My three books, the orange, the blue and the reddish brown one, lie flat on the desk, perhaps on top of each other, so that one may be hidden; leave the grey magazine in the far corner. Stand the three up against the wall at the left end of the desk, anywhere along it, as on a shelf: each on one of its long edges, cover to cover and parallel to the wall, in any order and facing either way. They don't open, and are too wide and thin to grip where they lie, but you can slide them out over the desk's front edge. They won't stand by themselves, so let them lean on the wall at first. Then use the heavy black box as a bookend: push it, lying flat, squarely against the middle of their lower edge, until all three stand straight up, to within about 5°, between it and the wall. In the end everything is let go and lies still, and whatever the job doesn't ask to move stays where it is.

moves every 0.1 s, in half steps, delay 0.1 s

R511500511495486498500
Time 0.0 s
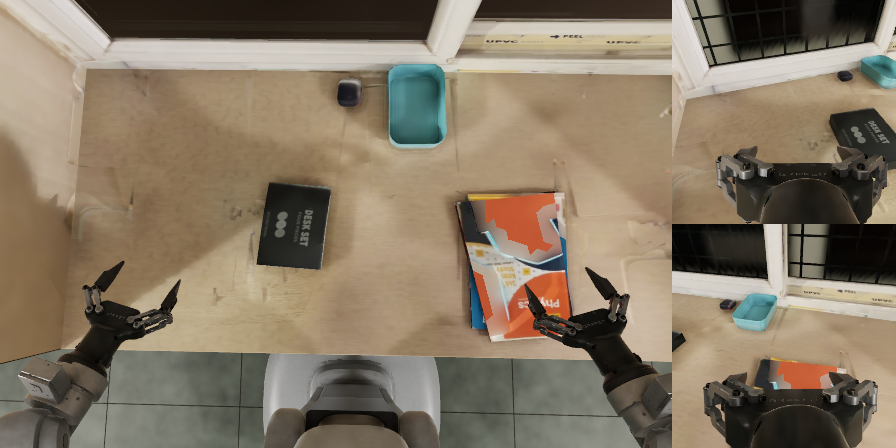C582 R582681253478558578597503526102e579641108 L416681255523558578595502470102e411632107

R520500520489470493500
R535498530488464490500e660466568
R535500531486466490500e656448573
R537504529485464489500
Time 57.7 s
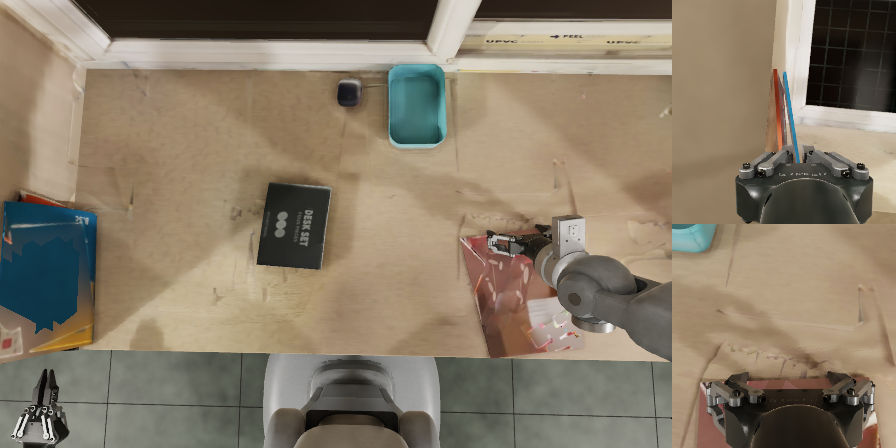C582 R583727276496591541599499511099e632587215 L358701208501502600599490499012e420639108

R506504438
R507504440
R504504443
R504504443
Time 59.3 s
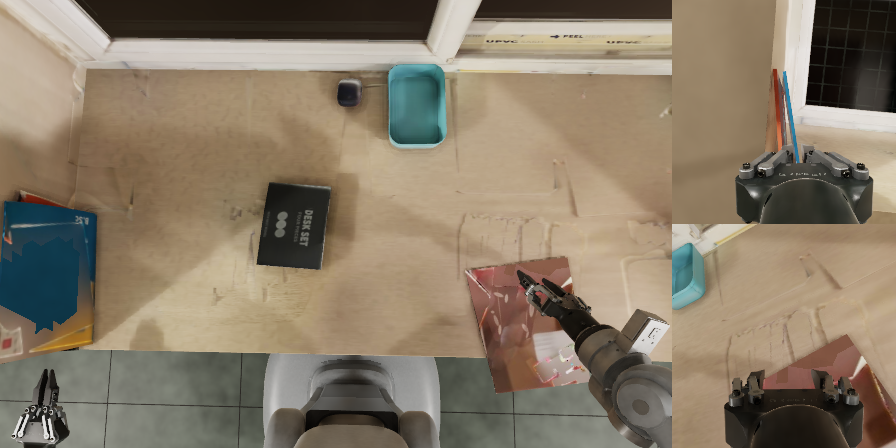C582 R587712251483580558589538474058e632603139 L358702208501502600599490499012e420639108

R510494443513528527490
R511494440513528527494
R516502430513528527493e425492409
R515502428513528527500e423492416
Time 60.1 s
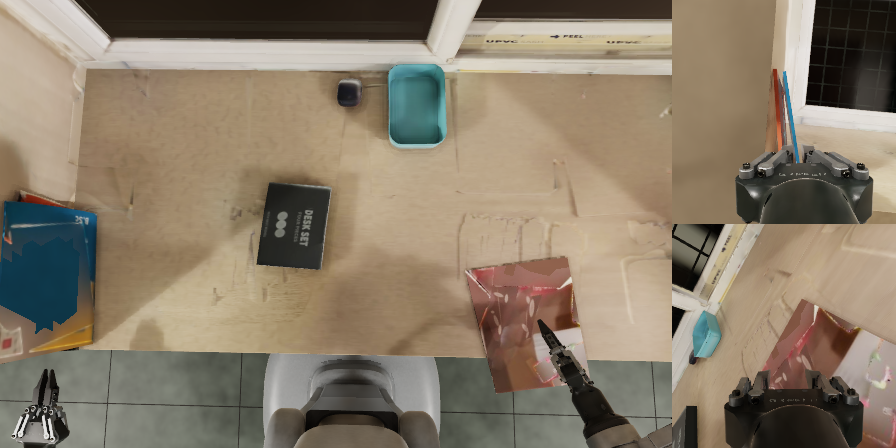C582 R590711227480560578553573458045e607600107 L358702208501502600599490499012e420639108

R509502439512520521500
R509512439506518517500e447504467
R511512440506518517500e447506469
R509504439512520521500
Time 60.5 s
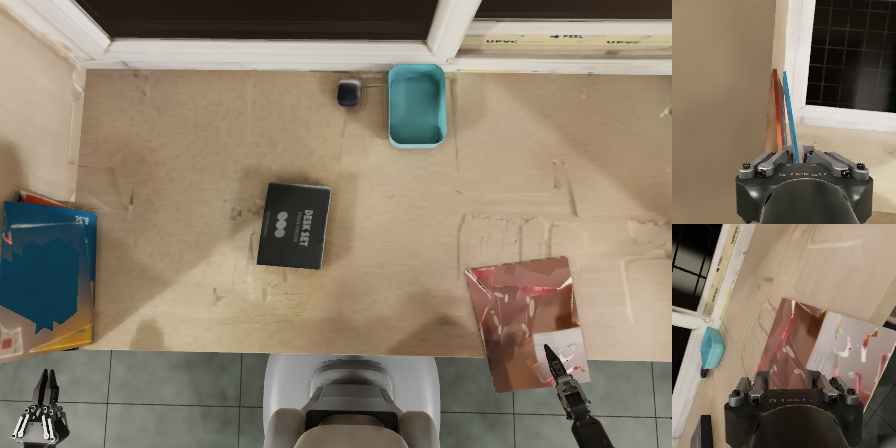C582 R592711216482552584539582458045e598600101 L358702208501502600599490499012e420639108

R508512443506516517500
R507512444506516517500
R508504448511518517500
R506512442506516517500
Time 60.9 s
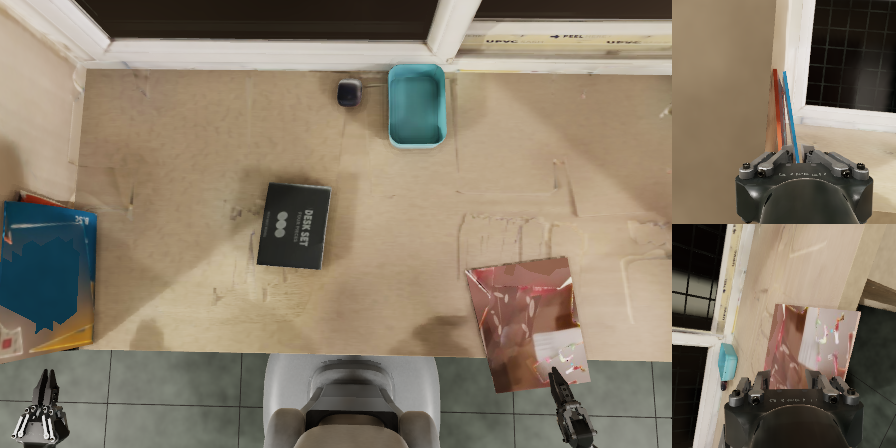C582 R594711205486543589523589460045e591600097 L358702208501502600599490499012e420639108

R502506467504508509500
R503504475503508507500e475510490
R502502476505510509500e472512489
R505504474505510509500
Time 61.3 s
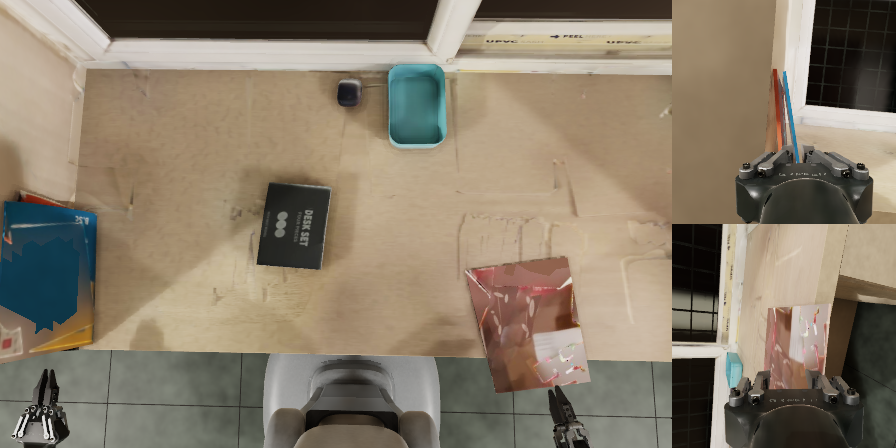C582 R595712198490540591513592462045e587602095 L358702208501502600599490499012e420639108

R501504480505506507500
R500502483504504505500
R499502485502504506500
R499502487502504506500
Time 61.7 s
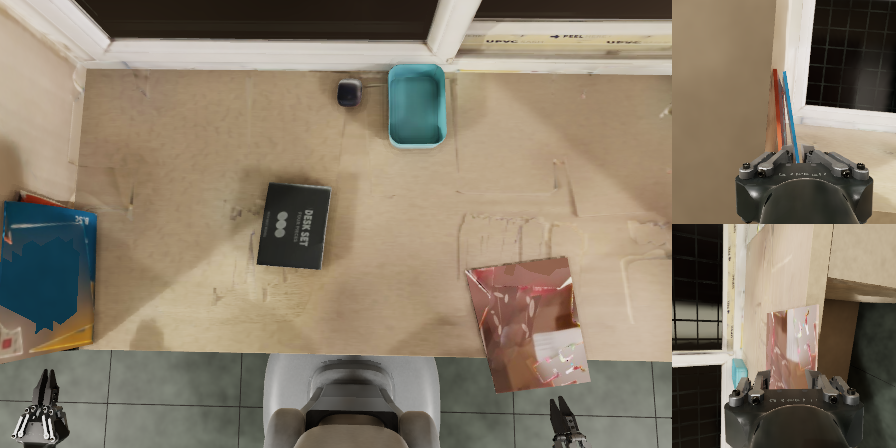C582 R596713194492537593507593464045e584603094 L358702208501502600599490499012e420639108

R498502490502504506500
R500502489502504506500
R498500490503504503500
R498502494
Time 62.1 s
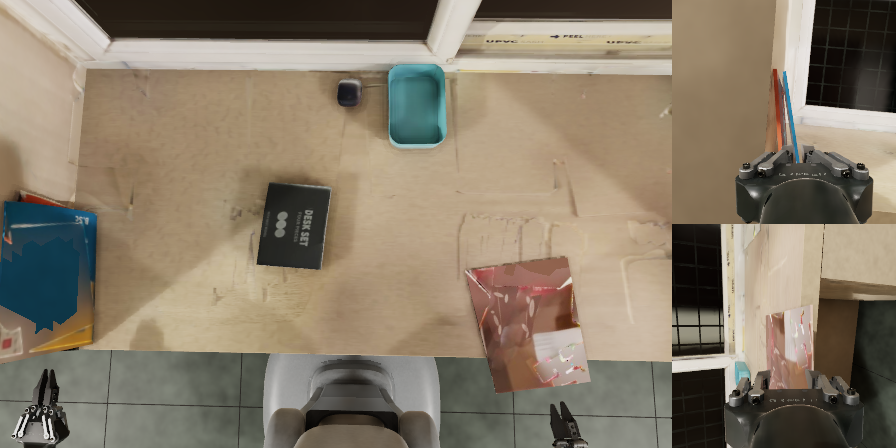C582 R596713191493535593503594465045e584603094 L358702208501502600599490499012e420639108

R496502500
hold
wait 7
R500520500515500501500
R501540502529500504500
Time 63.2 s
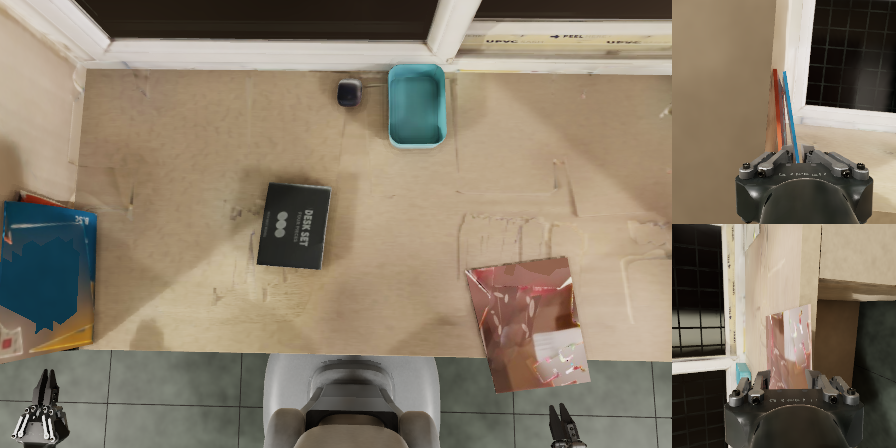C582 R596713191493532595503595468045e583607095 L358702208501502600599490499012e420639108

R504560500531502503500
R506562504533502502500
R504550522526502501491
R503536537515502501491
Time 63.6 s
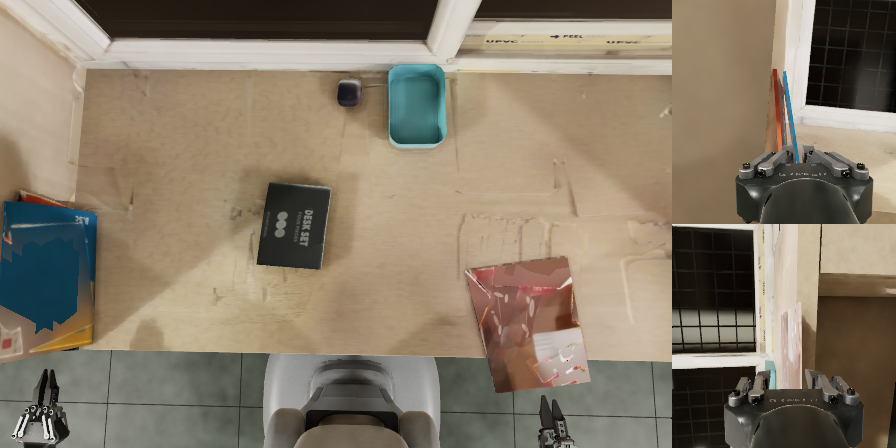C582 R595721193493508599501600492044e581629101 L358702208501502600599490499012e420639108

R502514529509500501493
R500508523504500500491
R500504523503500501492
R499502526503500501494
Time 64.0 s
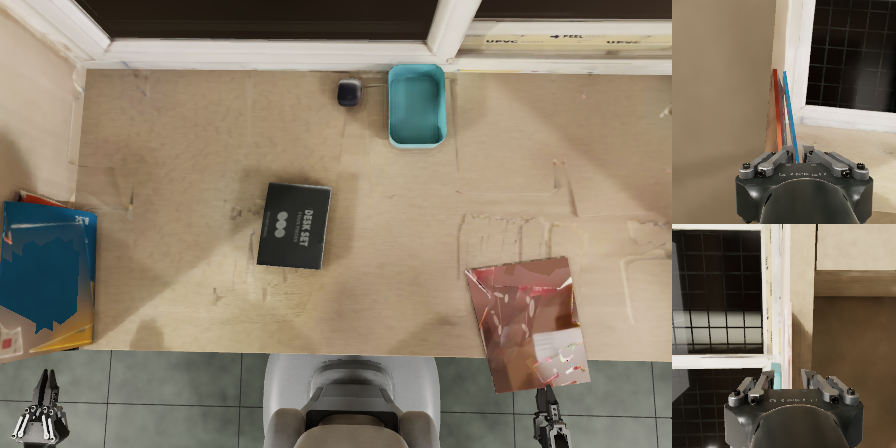C582 R596724199494502600501600498033e580638106 L358702208501502600599490499012e420639108

R500500522
R499500513
R500498511503500501491e492508501
R502500512500500500491
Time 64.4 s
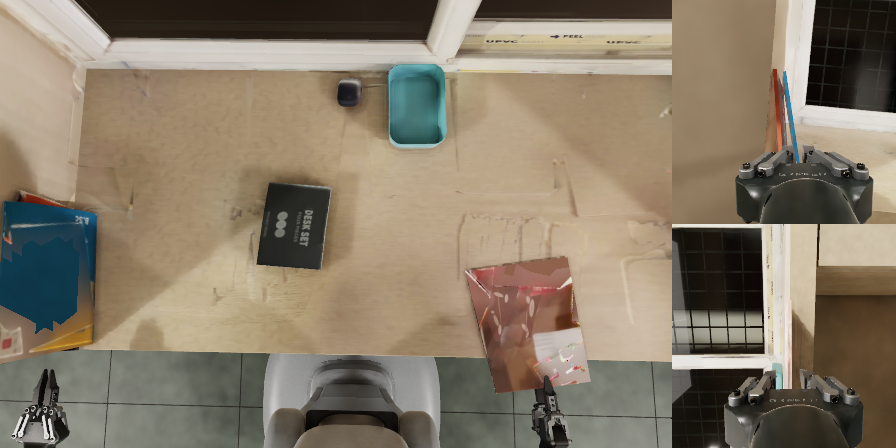C582 R595724203493500600500600500027e580640107 L358702208501502600599490499012e420639108

R505500513500502500493
R505498513
R502498512
R504498509
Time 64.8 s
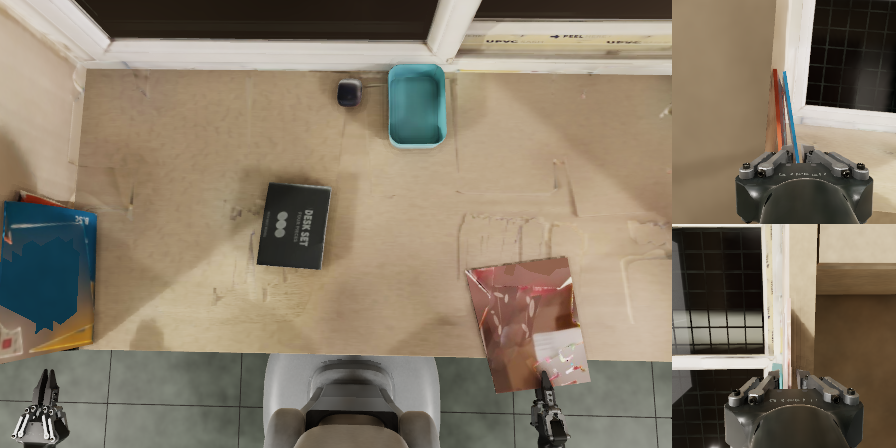C582 R595725204493501600500600499021e579641108 L358702208501502600599490499012e420639108

R504498505500500500480
R505500502500500500480
R505498502500500500488
R505498502
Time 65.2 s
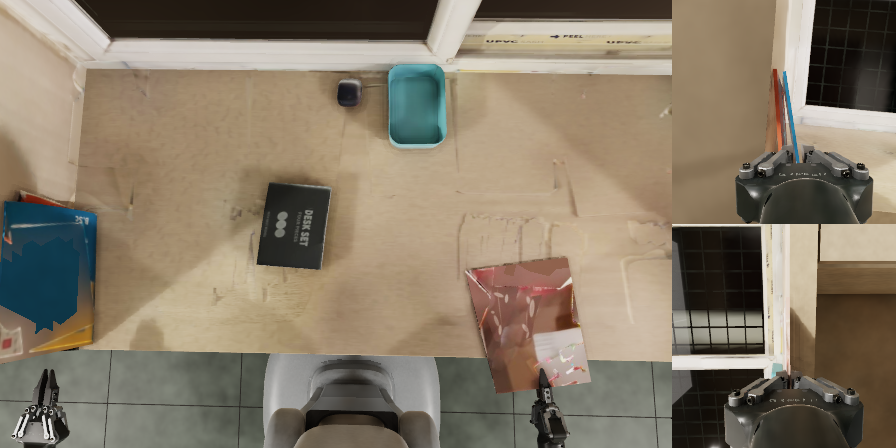C582 R594725205493501600500600499004e579641108 L358702208501502600599490499012e420639108

R504498500
R504498500
hold
hold
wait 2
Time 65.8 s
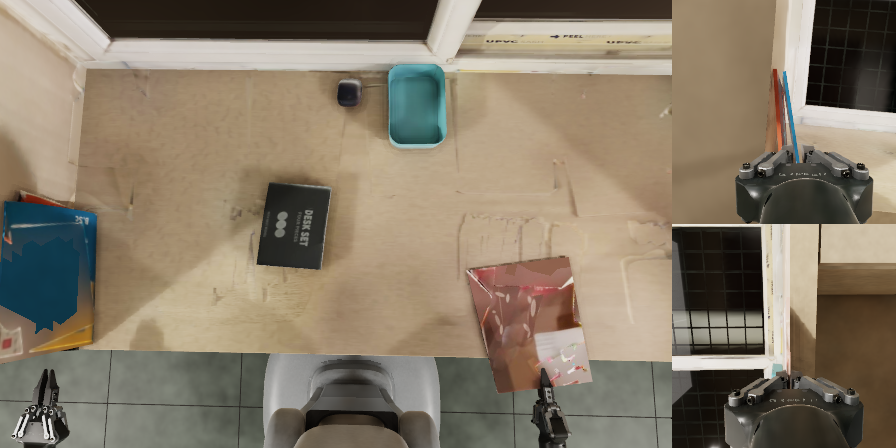C582 R595724205493501600500600499004e580640107 L358702208501502600599490499012e420639108

R499486503 L528494511498510494506
R500474506 L556488519496518491506
R501466508 L572484526496522491505
R498452511 L575484527496524491509
R492438514502498499497 L573482528496524491508e474466488
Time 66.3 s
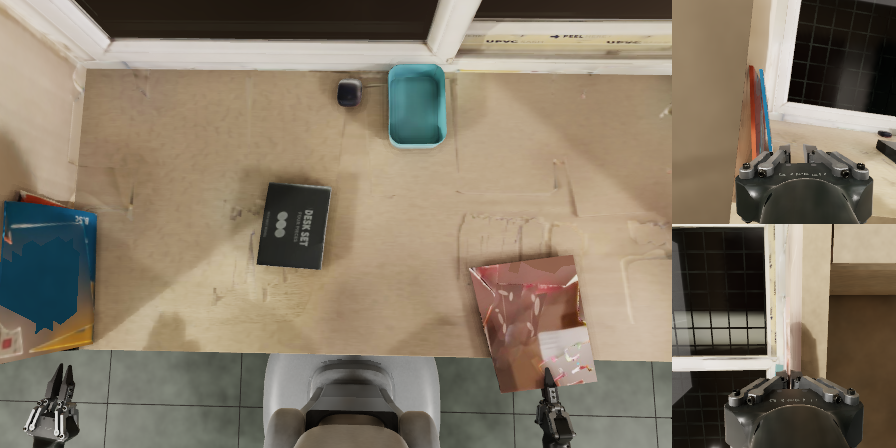C582 R595720207493501600500600499004e580636105 L368700211513504599598483488018e419636107

R490430514504496499497 L570482527495522491505e470464490
R477436517507488495497 L572484526494522489508
R462444519510482492497 L576484525496524489507
R455448521509478490497 L574482525496524491505
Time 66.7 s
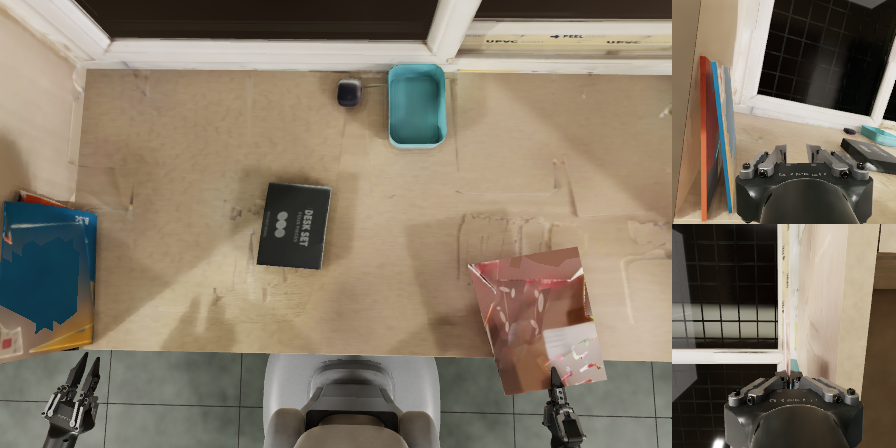C582 R592707210488498599502600502004e582629102 L382697216528507596593475474028e415630105

R452456520509476490497 L573482524496524489507e462472502
R451462518511476489497e517498506 L573482524496524489506e455470506
R451466518512476491497e514504508 L571484524496524491500
R452466520512476491497 L571482522496522489506
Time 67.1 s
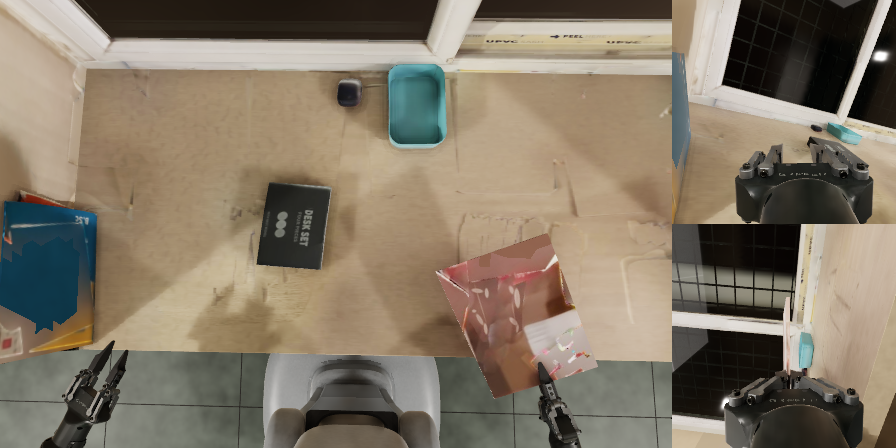C582 R582699213471494596508599509004e586627102 L397694220544507589586468460036e408626106

R451464523512476491497 L572480522494524489506
R455468521512478491497 L569480519495524491500e457478516
R452468520512476491497 L567478519496524491505e450478521
R448466520513474489497 L570478516494526489500
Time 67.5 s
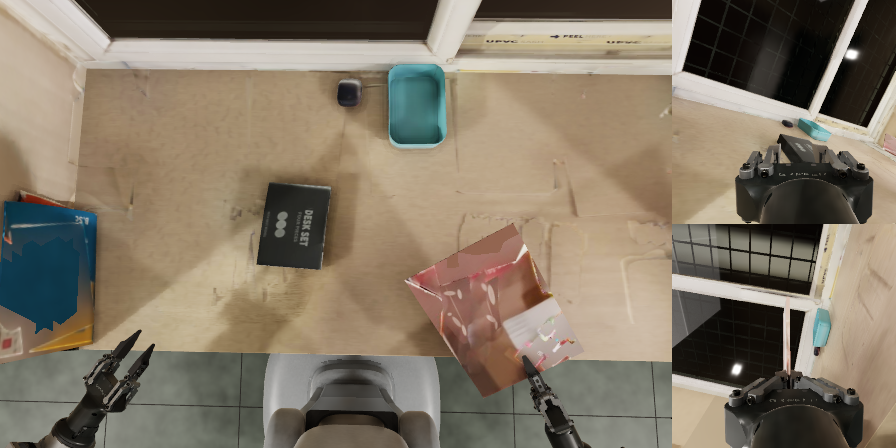C582 R573693217455489589512598518004e591627105 L410691224558506581576460448042e401623108

R455468517512478491497 L561480515495522491500
R456466519512476491497 L561478513495524491500
R450464519513472489497 L568476515495528491500
R460468517512478491497 L557476515497524493500
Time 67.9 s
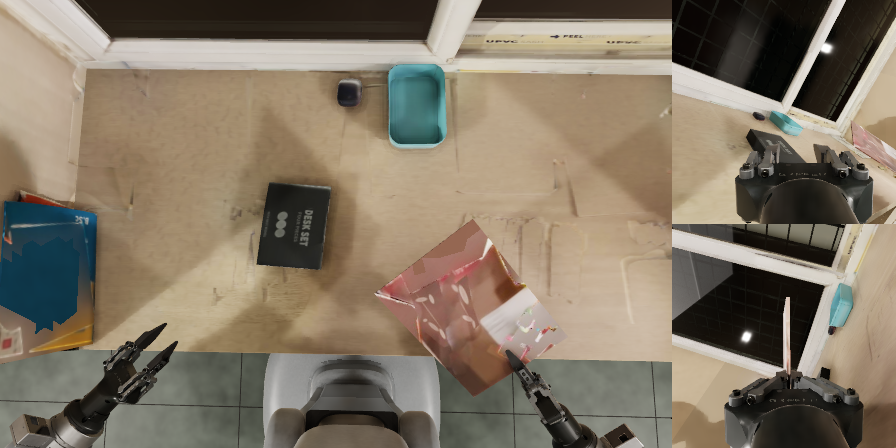C582 R564687221439487578515595528004e598627109 L423687227572506570563453439045e393621113

R460468519514478491497 L558476512497524493500e451486540
R454466520515474488497 L564474510495526491500e442484550
R462470519512480491497 L552476508495522493500
R461470517512478491497 L552476508495524491505
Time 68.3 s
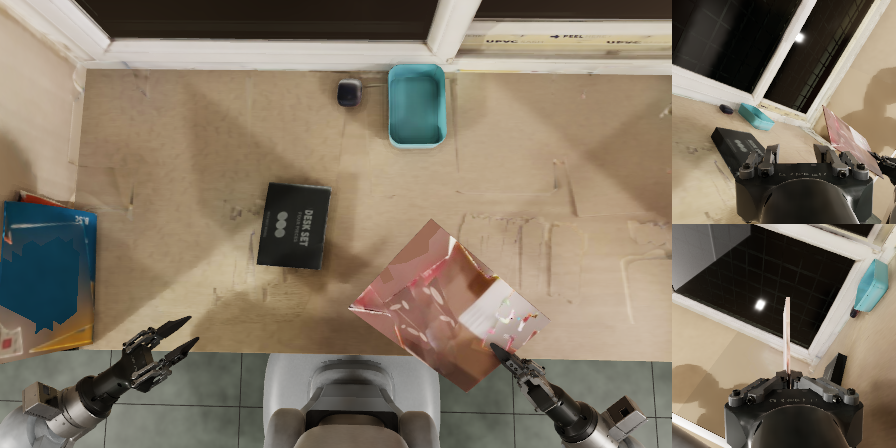C582 R556681224426485566517591538004e605627114 L434682230583503556549448431045e383619122

R454466520515472488497e549500544 L561472509492530490505
R467470519514478491497e543498539 L547474510498522494500
R465470515513478489497 L547474506495522493500
R454468515514474486497 L560472505492528490500e452494572
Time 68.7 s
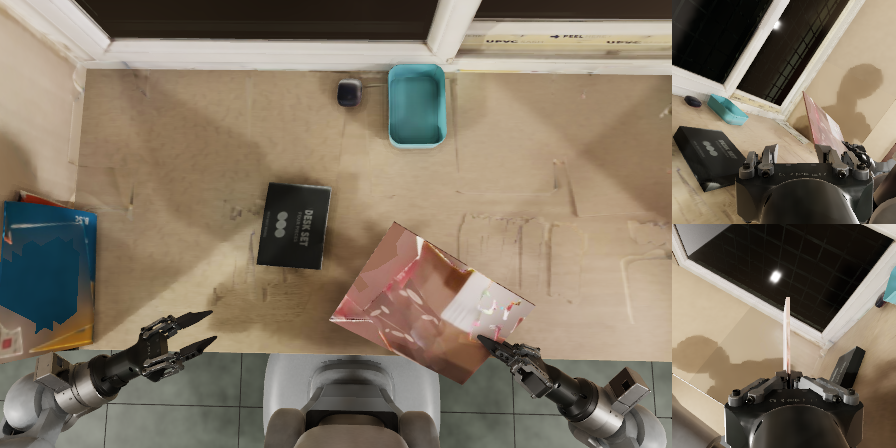C582 R549675228416487552516586548004e612628121 L444678231591501542534442426050e376620131

R465468515512480491497 L546472508498522494500e458490563
R468470517512480491497 L546478502496522495500
R460470517515472488497 L557474504493528492500
R470470516514478492497e537498552 L543474507495522493500
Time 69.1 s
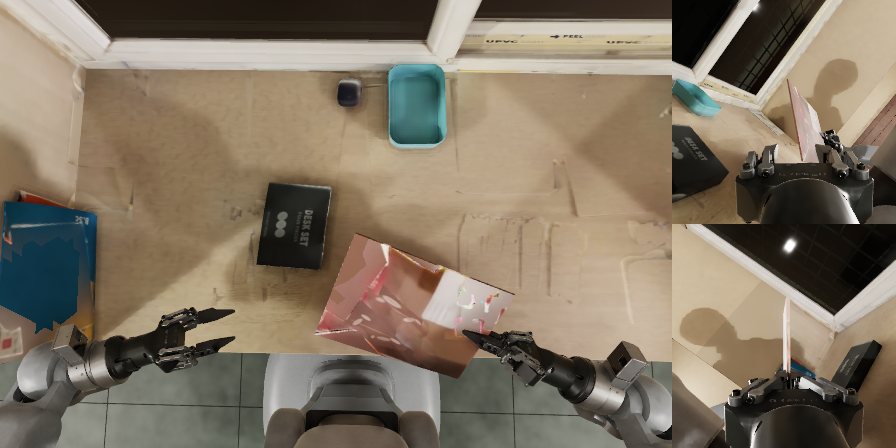C582 R541670231408490537515580558004e618628129 L454673232597498525518437424050e370620143

R470470516514480491497e536496555 L544476505495522493500
R459468516514474486497 L559474503493528492500e482516575
R469468514512480491497 L541478508498520494500e483506562
R469474514512482493497 L539488502499510498493
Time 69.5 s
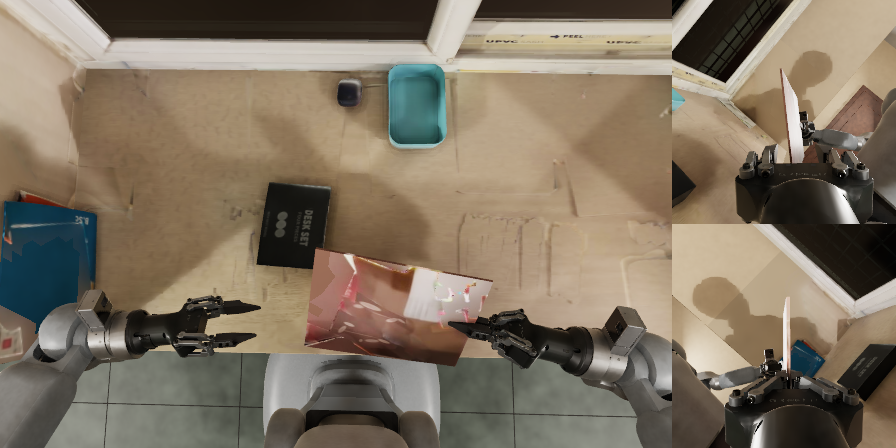C582 R535663234402495521510573567004e625628141 L464668234599493509502434425050e366623156

R466478513512480491497 L545492500497508499493
R468470517514480491497 L548484501499510496495
R480484510506488493497 L528490500499506498500
R478494504503494497497e509498524 L521496499500502500491
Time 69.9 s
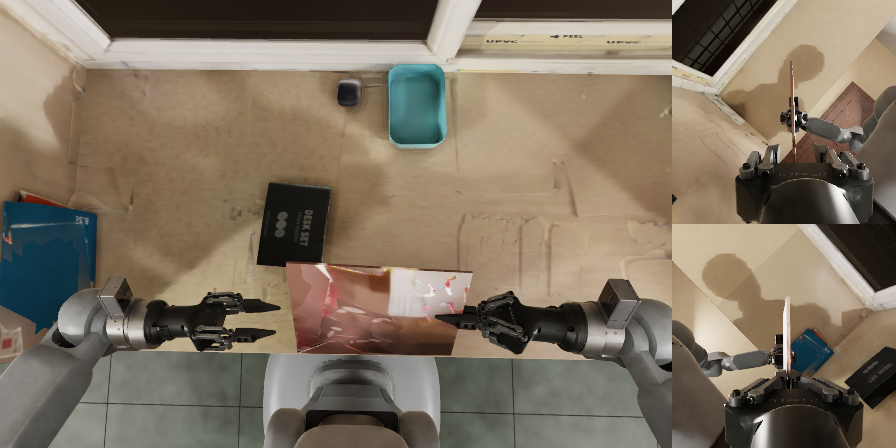C582 R529659237400499508506568573004e628630150 L472666234600492503497433426044e366627161

R475498501e505500518 L521498499500500500491
R474496499 L523496500500500500493e497500510
R479496501 L519496499e496498512
R484498502 L515496499
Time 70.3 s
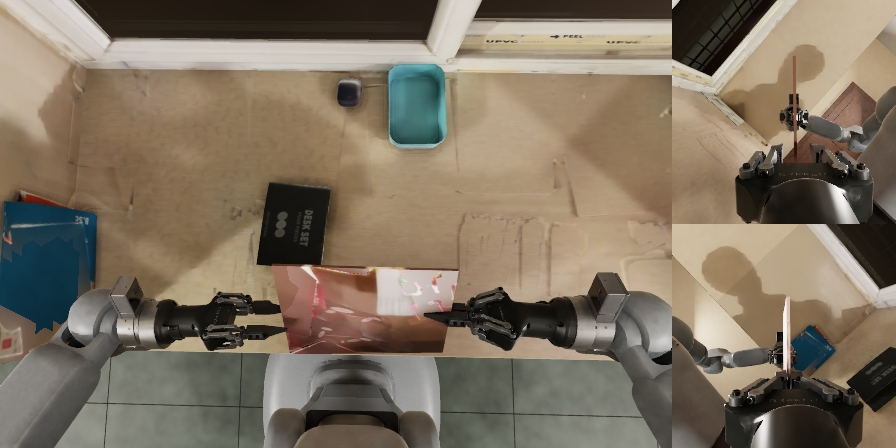C582 R525658237400501507505567574004e629630153 L476666234600492503497433426035e367628161

R485498501501498502497 L515496499
R485498499e503500514 L513498499
R485498501e505498513 L512498498
R487498501502498499497 L512498498
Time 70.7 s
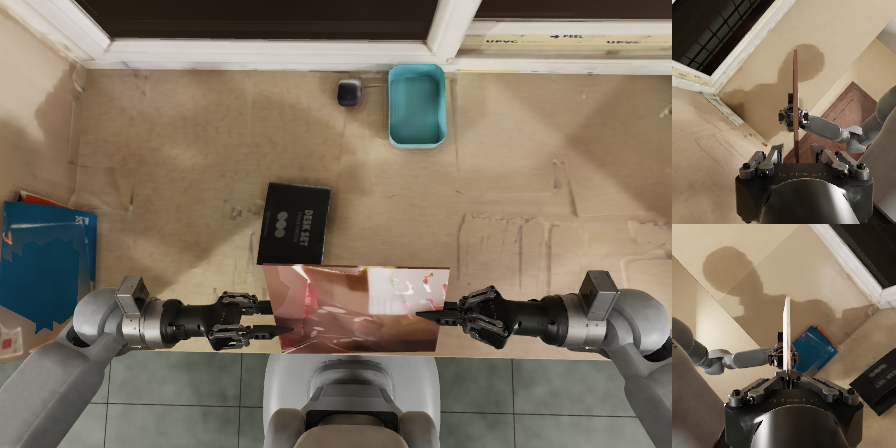C582 R522658238400500506505567574004e629632154 L478665234600492503497433426035e367628162

R491498499 L510498498
R496500500 L506498500
L502500499
hold
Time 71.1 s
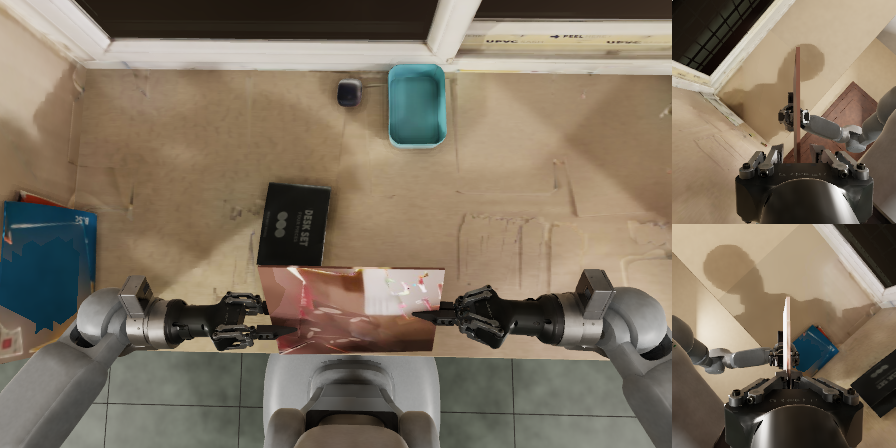C582 R521658238400500505504567574004e629632155 L480665234600492503497433426035e367629162

hold
L502500499500502500466
L502500499500502500466
L500500500500500500477
hold
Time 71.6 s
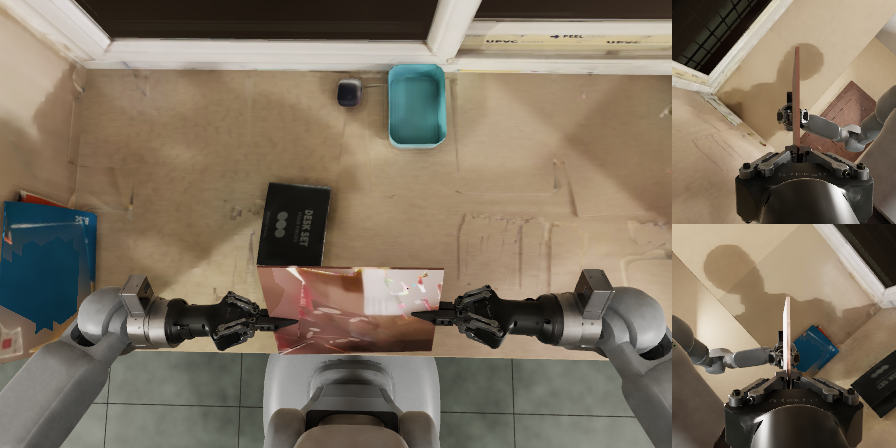C582 R521658238400500505504567574004e629632156 L480665234600492502496433426004e367629162

hold
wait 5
R500500500500500500523
R500500500500500500523
R500500500500500500519
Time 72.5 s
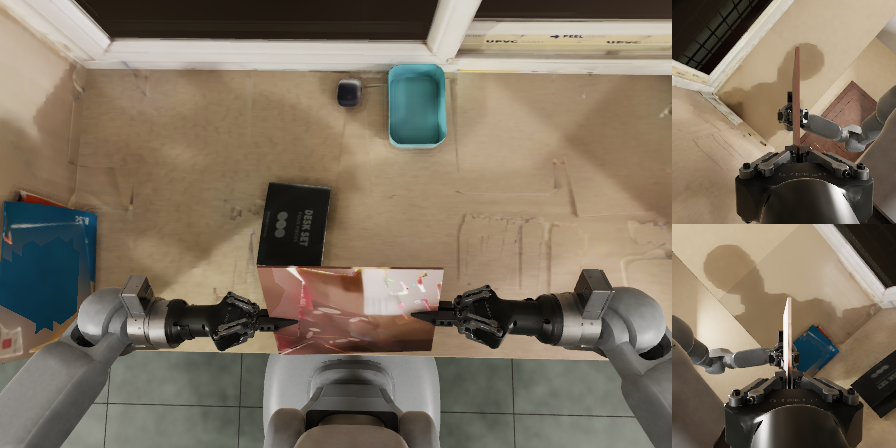C582 R521658238400500505504567574013e629632156 L480665234600492503497433426004e367629162

R500500500500500500506
hold
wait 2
R519500499 L470502499
R540500498 L440506499502498499497
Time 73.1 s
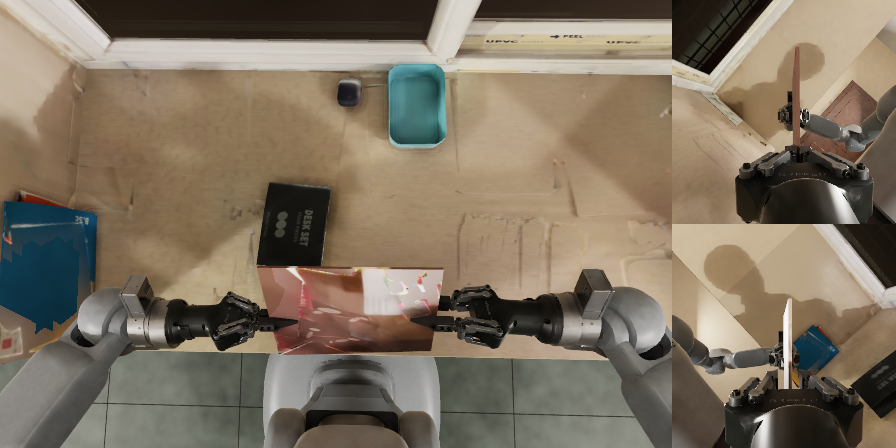C582 R521657238400500505503567575025e629631155 L479665234600492502496433426004e367629162

R539506500 L446510503
R534506500 L447516501504486505497
R538504498 L437520498507478506497
R538504498 L441522492505480507497
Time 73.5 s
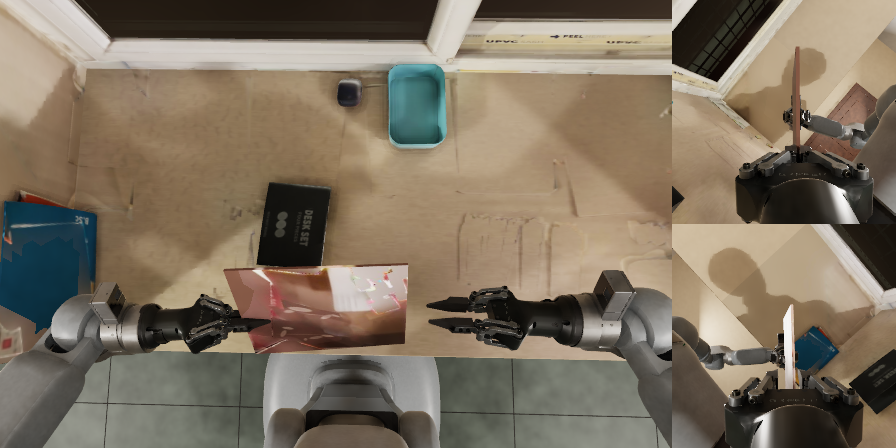C582 R528657237400499505503566575025e631627155 L467667234599493509502435424004e365622159

R542506499 L440522495507476506497
R546504497 L435524497509472507497
R537506501e515466507 L449522496507478506497e507474457
R537504501e516464509 L447522496507476508497e511478455
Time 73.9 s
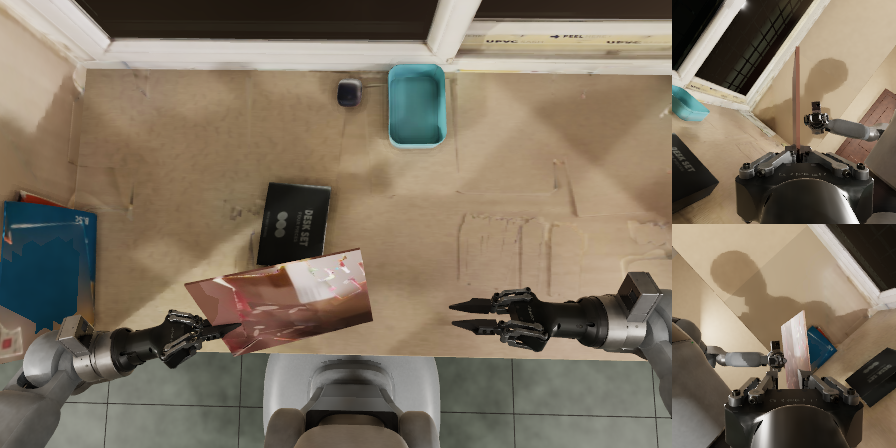C582 R536657237400499505503566575025e633623155 L455671232597496525518440422004e365614149

R544506496 L437524498509472507497
R538506498 L448522494507476506497
R519506499 L447522496507478508497
R506504500 L439522497509472507497
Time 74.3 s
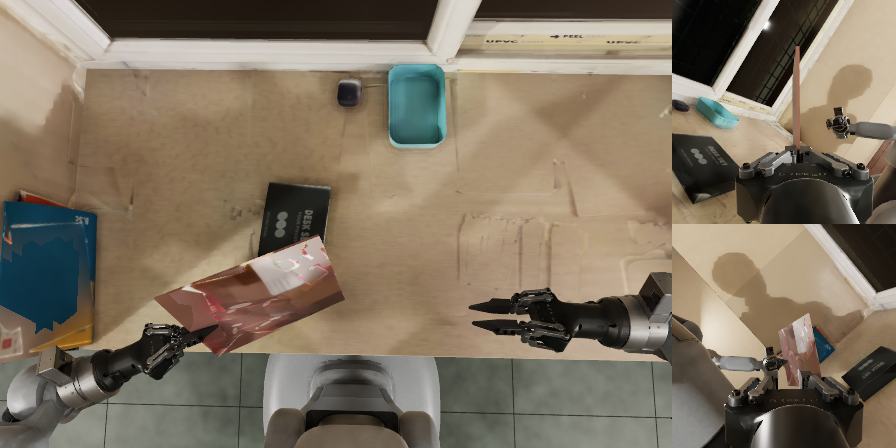C582 R543657237400500505504566575025e635618156 L445675232591498541533446423004e369612139

Re509478512 L447522495507476506497
Re512474515 L447522495507476506497
R501504497 L435522499510474509497
L444524493505476507497e522496468
